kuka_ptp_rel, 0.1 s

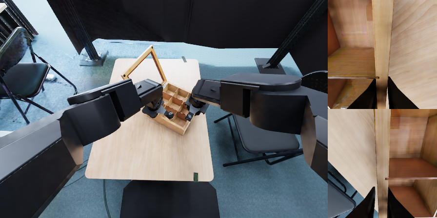R joints -53 5 101 -32 47 46 -30, 583 -119 61, -4 3 -100, 51 86 0, 18. L joints 48 0 -75 29 -31 -60 -9, 577 94 59, 4 8 -100, -87 50 1, 15. Torso joints 40. Base. Camera 219 27 735, 50 1 -87, 1 -100 -1

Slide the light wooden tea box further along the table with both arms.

R: PTP_REL {A1 0.04, A2 -0.04, A3 0.03, A4 0.06, A5 0.01, A6 -0.04, A7 -0.02}
R: GRIP(12.8)
L: PTP_REL {A1 0.09, A2 0.01, A3 -0.03, A4 -0.03, A5 -0.05, A6 -0.01, A7 0.10}
L: GRIP(9.1)
SET_base({forward 0.1, left 0.3, turn_left -0.04})
